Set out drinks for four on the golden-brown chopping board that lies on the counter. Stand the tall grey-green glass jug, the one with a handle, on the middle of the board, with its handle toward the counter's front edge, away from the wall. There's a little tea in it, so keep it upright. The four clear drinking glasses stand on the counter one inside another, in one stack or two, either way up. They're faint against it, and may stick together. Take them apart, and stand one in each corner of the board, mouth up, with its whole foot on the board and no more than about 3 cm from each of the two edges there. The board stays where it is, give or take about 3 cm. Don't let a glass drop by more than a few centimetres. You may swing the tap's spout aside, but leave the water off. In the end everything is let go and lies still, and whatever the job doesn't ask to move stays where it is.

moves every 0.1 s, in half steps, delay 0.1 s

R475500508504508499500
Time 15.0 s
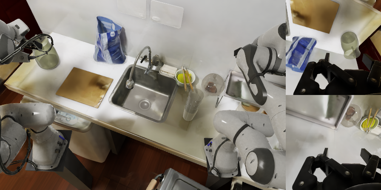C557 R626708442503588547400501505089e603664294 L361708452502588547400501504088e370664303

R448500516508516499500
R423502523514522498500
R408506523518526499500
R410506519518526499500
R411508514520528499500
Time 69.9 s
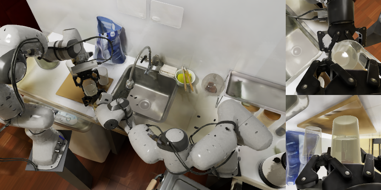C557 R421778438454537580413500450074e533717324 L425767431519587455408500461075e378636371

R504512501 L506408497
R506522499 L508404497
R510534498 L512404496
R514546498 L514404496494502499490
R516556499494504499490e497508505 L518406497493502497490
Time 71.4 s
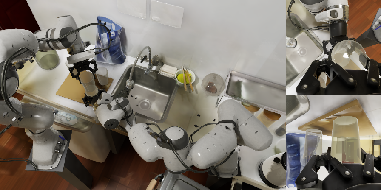C557 R422781438454539580413499450074e533716325 L426747430520588456408501460075e375636357

R498492500 L499488506494502499490
R498492500 L499488508
R498492500 L499492508
R498492500 L499498506
R498492500 L499502504
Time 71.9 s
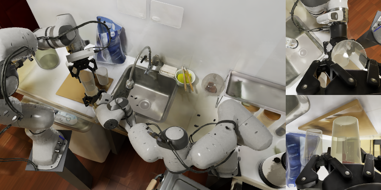C557 R422781438455539580413500451074e533716325 L426745430521586454408501460075e375636359

R498492498 L498504502
R498492498 L496504501
R498492498 L494502499
R500492498 L494500499
R500494498 L494500499
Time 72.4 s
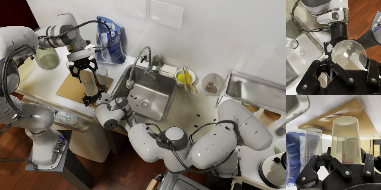C557 R422780438455538580413500451074e533716325 L426746431520586453408500461075e375636360

R500496498 L496498499
hold
hold
hold
hold
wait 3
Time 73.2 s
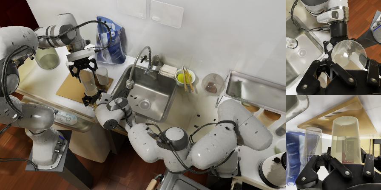C557 R421780438454538580413500451074e533716324 L426746431520586454408500461075e375636360

hold
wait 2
R502502500 L475500508500502500490
R502506500 L452496516500506500490
R502506500500500500516 L427496526500508500490
R502504500500500500516 L414494532500510498490
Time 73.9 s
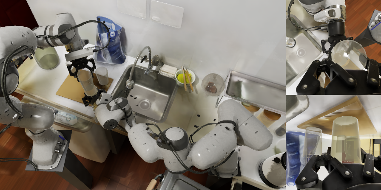C557 R421780438454538581413500451074e533716324 L420746432518587453407499463075e375636360

R502504500500500500516 L424494532500510498490
R502506500500500500509 L424502534499512496490
R502508500 L427512536497514496490
R504508497 L427520538497514496490
R509506491 L425534540495514497490
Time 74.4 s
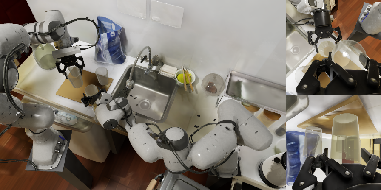C557 R421779438454538581413500451089e533716324 L404746436515587453405500469075e373636362

R513504482 L427544540495514497490
R516500473 L430552542495514497490
R521496464 L434562543497514496490
R526492459 L439572546500514498490
R528488459 L441576546500514498490
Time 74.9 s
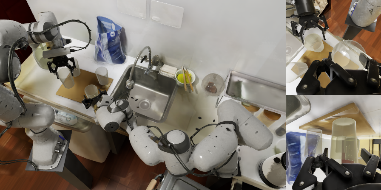C557 R423780434454538581413501451089e535716320 L390754441512586450403500476075e373636371

R533484454 L444580543500514498490
R536484450 L446584541499512496490
R537484454 L451578538499512496490
R544482446494502501500 L457582535499510496490
R553478441494504499500 L461584535502510498490
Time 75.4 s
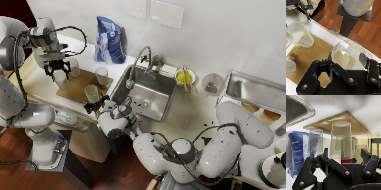C557 R428778425454536581413501450089e540714311 L379767445509586449402500482075e372638382

R563472437491508497500 L473578531502508498490
R572468432489510496500 L484572525502506498490
R580466432487512494500 L491558522
R585466434485514494500 L497546519
R584470444485514492500 L497532517
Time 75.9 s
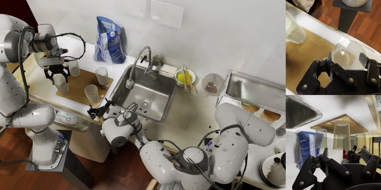C557 R438771413458538582411499455089e549706301 L376778446508586449401500485075e371640391

R581474451484512490500 L499524516
R577478459484510490500 L499518516
R574482468484508490500 L498514514
R555490479488506490500 L498514514
R550492482488504490500 L498512514
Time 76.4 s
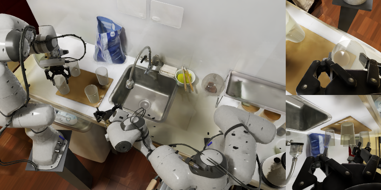C557 R450765406465543583408498462089e558695295 L376780447508586449401500485075e371641393

R544494483491504491500 L498512512
R542494483491504491500 L499508508
R532496485492502491500 L501506504
R530498485492500491500
R526498486493500493500
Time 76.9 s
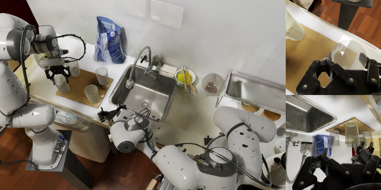C557 R455763404468546583406498465089e563689293 L375781449508586450401501486075e371642394

R526498488493500493500
R526498488495500493500
R526498488495500493500
R524498486494500491500
R520500489495500493500
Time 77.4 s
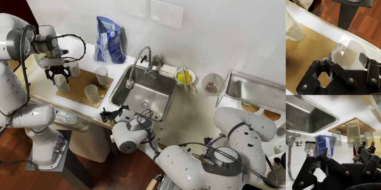C557 R459762402470547583406498467089e566687293 L375781449508586450401501486075e371642394

R515502492495498493500
R511504494495498493500
R508506497495498493500
R507506495495498493500
R505504495497498492500
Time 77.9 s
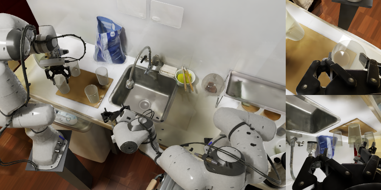C557 R460762402470548582406498467089e567685293 L375781449508586449401501486075e371642394

R505504495497498494500
R503504495
R502504498
hold
hold
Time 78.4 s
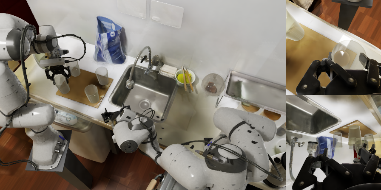C557 R461762401471550581406500466089e567683293 L375781449508586449401501486075e371642394

hold
hold
hold
L502502500500500500514
L502502500500500500514
L502502500500500500514
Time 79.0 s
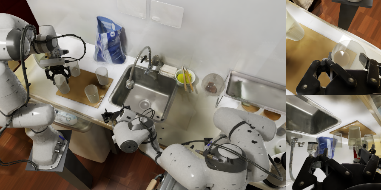C557 R461762401471551581406500466089e567683294 L375781449508586450401501486080e371642394

L502500498498500500509
L496480503
L496460511
L495436519
L493418519
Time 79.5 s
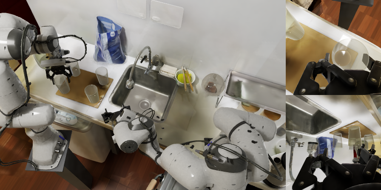C557 R461762401471551581406500466089e567683294 L376781450508586449401501487089e371642395

L490396524
L486384527500500500500
L478378538506504501460
L469378547511510502460
L455386562517518503462
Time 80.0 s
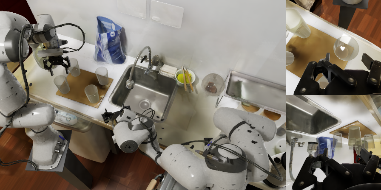C557 R461762401471550581406500466089e567683293 L375765458507588452401502489076e371640390

L445394574523526502473
L441412576525528502483
L443428572523528502494
L446442565523524502500
L448454569524524500500
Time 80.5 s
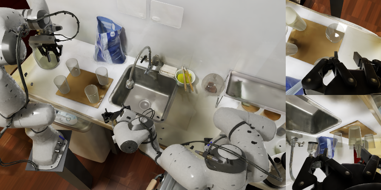C557 R461762401471550582406500466089e567684293 L367752474500594467400502505048e370639387

L447460573524526500500
L447464571524524500500
L445470576524524498500
L446478578524524498500
L445484576522524498500
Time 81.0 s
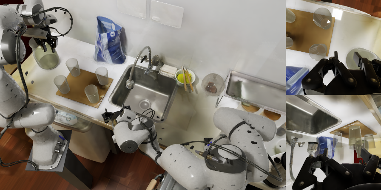C557 R461762401471550582406500466089e567684293 L359747488498599483402502521048e369639387

L458488555514518500500
L465492546512514498500
L470492543510512498500
L472492541510510498500
L473492537510510496500
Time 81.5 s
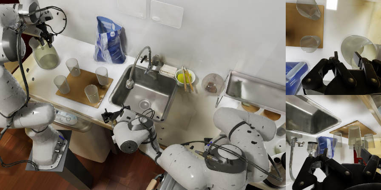C557 R461762401471550582406500466089e567684293 L353747498498600493405500532048e368640390

L478492530508508497500
L482492525507506495500
L485492521507504495500
L487490520505502495500
L489490518505502495500
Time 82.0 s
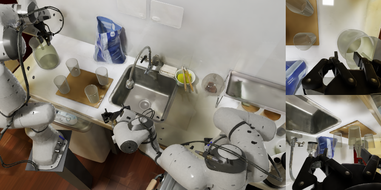C557 R461762401471550582406500466089e567684293 L350748503498600497407499537048e367641392

L491490518505502495500
L492490513503502495500
L495490507
L497490505
L496488503
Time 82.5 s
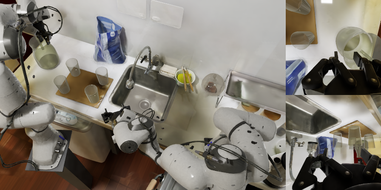C557 R461762401471550582406500466089e567684293 L349748505498600499408498539048e367641393

L496488503
L496488503
L498490500
L500492498
L501496496
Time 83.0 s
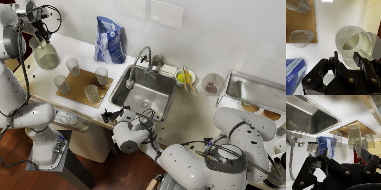C557 R461762401471550582406500466089e567684293 L349747506499600500408499538048e367641393

L503498495
L503498493
L503498493
L501498496
L502498498
hold
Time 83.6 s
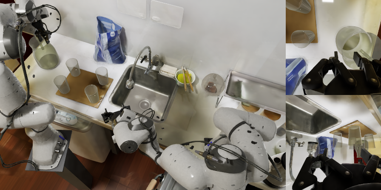C557 R461762401471550582406500466089e567684293 L349746505500600499407500538048e367641393

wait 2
L502510498
L502524498
L502540498
L502556498
L500562500
L500562502
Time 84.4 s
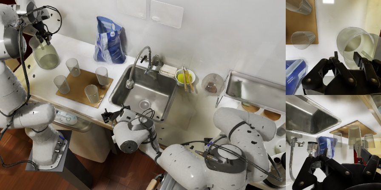C557 R461762401471550582406500466089e567684293 L350751504500600498408501538048e367642395

L501552504
L501542504506498501500
L499530504506498501500
L498522502506498501500
L500516502506498499460
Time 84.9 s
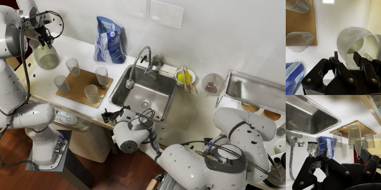C557 R461762401471550582406500466089e567684293 L349757504500600498408501538048e367643397

L500514502506498499460
L500512502506500501460
L498512502504500501464
L500510500504500501475
L500506500502500500485
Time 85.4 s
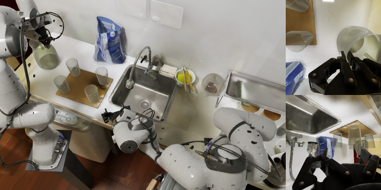C557 R461762401471550582406500466089e567684293 L350758505500600499407501538008e367643397

L500500500502500502492
L498500498502500502492
L498492498502500502492
L498486498
L498476498
L498466498
L498454498
L498440498
L498440498
L498442500
L498446502
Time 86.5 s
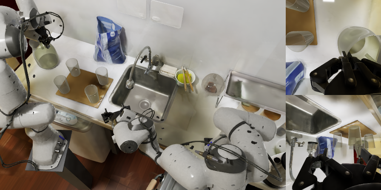C557 R461762401471550582406500466089e567684293 L350757504501600499407501538008e367643397

L498450502
L498454502
L498454502
L497458505
L497466505
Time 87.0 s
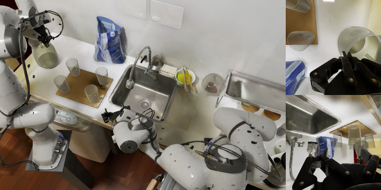C557 R461762401471550582406500466089e567684293 L350753504501600500407501538008e367642395

L497482505
L497496505
L497508505
L497510505
L495510505
